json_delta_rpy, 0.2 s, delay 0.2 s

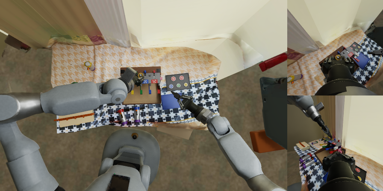R 506 -176 186, 49 80 -34, 85 -53 0, 0. L 571 18 213, 49 -23 -84, -44 -90 -1, 44. Camera 364 -40 1082, 10 2 -99, 18 -98 0

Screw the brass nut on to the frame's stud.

{"left": {"position": {"x": -0.2, "y": 0.3, "z": -4.8}, "rotation": {"roll": -0.1, "pitch": -0.1, "yaw": 9.5}}}
